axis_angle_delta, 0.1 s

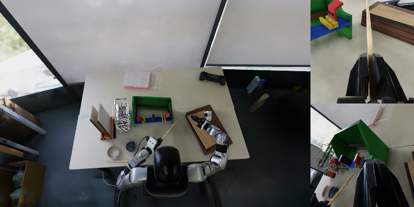R 348 -186 186, 73 63 -26, 33 -65 -68, 0. L 224 15 120, 67 -68 -29, -68 -72 12, 7. Camera -99 42 1175, 49 0 -87, -3 -100 -2

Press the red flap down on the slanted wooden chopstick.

right position: 0.0 0.2 -0.2; rotation: -0.44 0.68 0.59 0.7
left position: 1.9 -0.5 2.1; rotation: -0.28 0.08 0.96 10.0; gripper: 0.0
